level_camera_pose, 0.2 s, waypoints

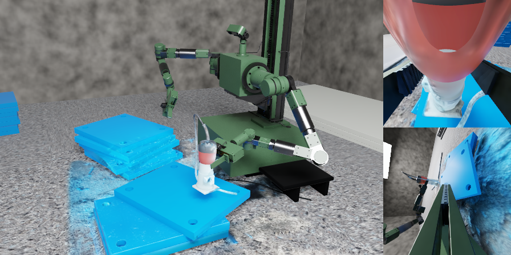R -125 597 1829, 3 37 -93, -38 86 33, 0. L 67 636 1306, -73 23 -64, -66 -1 75, 64. Camera 965, 0 34 94, 100 0 0
R469649707503537407462586533000 L517659576427523436434499575064

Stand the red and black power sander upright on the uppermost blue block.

L515660580426524438436500577023
